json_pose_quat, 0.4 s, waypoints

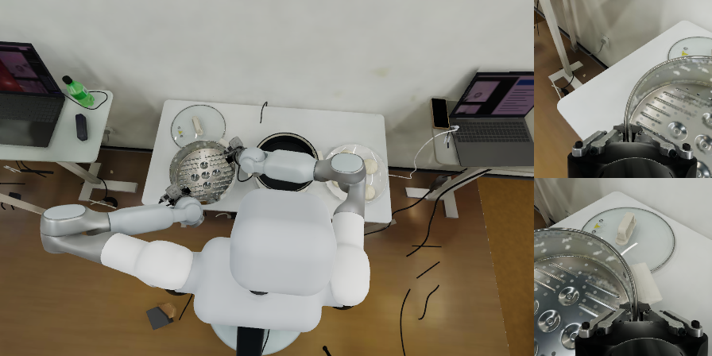R 544 202 138, 45 46 -76, 71 -70 0, 10. L 342 402 140, 46 45 -76, 71 -70 1, 10. Camera -18 -8 1359, 35 2 -94, 8 -100 1
{"right": {"position": [0.544, 0.202, 0.138], "rotation": [0.132, -0.867, -0.361, -0.317], "gripper": 0.010}, "left": {"position": [0.342, 0.402, 0.140], "rotation": [0.127, -0.864, -0.366, -0.321], "gripper": 0.010}}

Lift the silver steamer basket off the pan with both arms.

{"right": {"position": [0.542, 0.203, 0.094], "rotation": [0.132, -0.870, -0.355, -0.315], "gripper": 0.000}, "left": {"position": [0.338, 0.404, 0.096], "rotation": [0.127, -0.870, -0.358, -0.315], "gripper": 0.000}}
